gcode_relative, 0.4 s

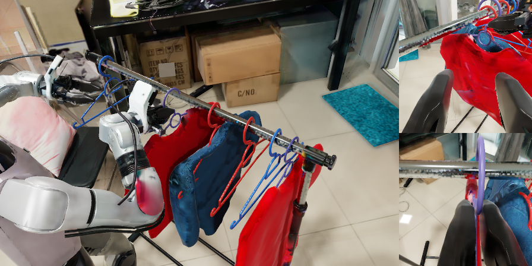R 380 -44 200, 94 1 -35, 1 -100 1, 4. L 299 153 226, 60 -77 -22, -79 -61 1, 41. Camera -54 -559 735, 53 51 -68, 64 -77 -7

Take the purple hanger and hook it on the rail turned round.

T1 G91 G1 X30.7 Y1.7 Z-9.9 A-0.1 B0.0 C0.1 S0.0
T2 G91 G1 X0.0 Y0.0 Z0.0 A0.0 B0.0 C0.0 S42.5
